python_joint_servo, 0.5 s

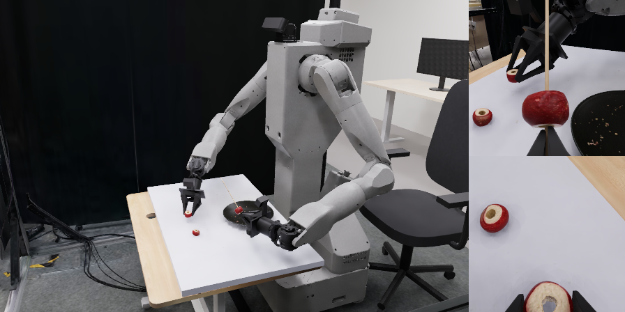R joints -39 -24 72 84 -40 -26 6, 577 155 43, 39 70 -60, 88 -47 1, 31. L joints -20 32 13 -88 35 -15 78, 419 349 99, 42 -91 0, -91 -42 -1, 1. Camera 872 1497 780, -32 -88 -34, -94 34 0
right.servo_j([-0.672, -0.416, 1.254, 1.463, -0.699, -0.459, 0.096])
right.gripper.move(0.031)
left.servo_j([-0.342, 0.551, 0.227, -1.532, 0.603, -0.258, 1.356])
left.gripper.move(0.001)

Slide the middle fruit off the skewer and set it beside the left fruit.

right.servo_j([-0.663, -0.401, 1.266, 1.418, -0.691, -0.422, 0.112])
right.gripper.move(0.029)
left.gripper.move(0.000)
